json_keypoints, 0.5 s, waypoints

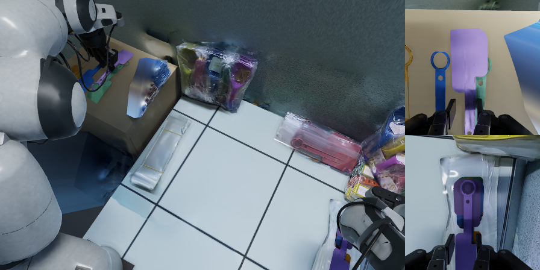R 381 -369 105, 0 3 -100, 4 -100 -3, 33. L 559 553 180, 0 -6 -100, -5 -100 5, 33. Camera 84 -38 954, 43 20 -88, 43 -90 0
{"right": {"points": [381.7, -373.2, 224.6, 380.3, -342.7, 105.6, 382.4, -396.0, 103.8]}, "left": {"points": [558.5, 560.1, 299.4, 557.6, 526.9, 181.0, 560.4, 580.0, 178.1]}}

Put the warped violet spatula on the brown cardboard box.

{"right": {"points": [381.7, -373.2, 224.7, 380.4, -343.0, 105.6, 382.4, -395.8, 103.9]}, "left": {"points": [557.0, 559.5, 370.4, 556.1, 526.6, 252.0, 558.6, 579.5, 249.2]}}
